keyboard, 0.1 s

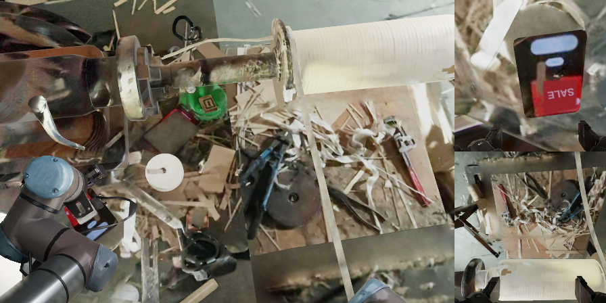R 428 711 298, -4 87 50, -100 0 -9, 88. L -354 1094 305, -12 97 20, -82 1 -57, 87. Camera 1153, 0 94 35, 100 0 0

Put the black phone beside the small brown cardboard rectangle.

L> a3 f12 w3 q1
